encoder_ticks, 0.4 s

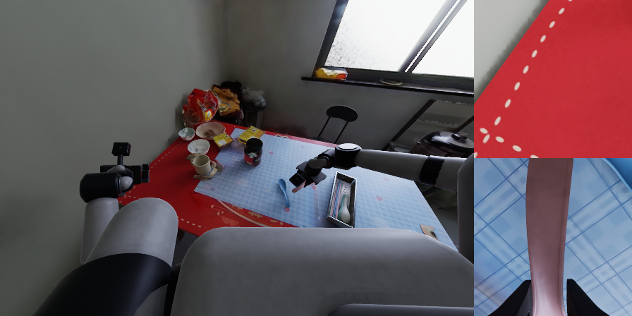R joints -42 66 -61 -108 -28 2 -64, 437 -244 87, -1 1 -100, 84 54 0, 17. L joints 28 28 51 -147 21 74 -16, 410 468 200, 70 33 -63, 25 -94 -22, 89. Torso joints 651. Base. Camera 61 59 627, 71 1 -71, 1 -100 0
1575,2795,1354,820,1735,2066,1318,17,2371,2368,2623,380,2286,2885,1869,89,651,0,0,2048

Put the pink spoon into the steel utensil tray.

1588,2937,1367,895,1606,1721,1470,0,2371,2368,2623,380,2286,2885,1869,89,651,0,0,2048
